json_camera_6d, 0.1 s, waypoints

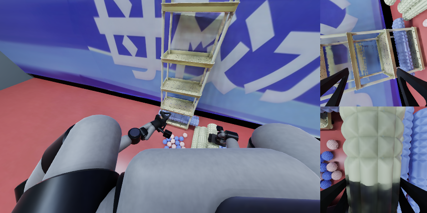R 449 290 757, 6 43 90, 94 28 -19, 75. L 49 85 605, 72 -24 65, -25 79 56, 89. Base. Camera 968, 0 -70 -72
{"right": {"position": [0.449, 0.290, 0.757], "rotation": [0.330, -0.861, 0.386, 0.942, 0.276, -0.191], "gripper": 0.075}, "left": {"position": [0.049, 0.085, 0.605], "rotation": [0.645, 0.571, -0.508, -0.252, 0.786, 0.564], "gripper": 0.089}, "base": [0.000, 0.000, 0.000]}

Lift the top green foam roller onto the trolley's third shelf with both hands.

{"right": {"position": [0.435, 0.239, 0.718], "rotation": [0.160, -0.905, 0.394, 0.984, 0.178, 0.008], "gripper": 0.034}, "left": {"position": [0.088, 0.074, 0.612], "rotation": [0.621, 0.630, -0.466, -0.281, 0.735, 0.617], "gripper": 0.089}, "base": [0.000, 0.000, -0.001]}
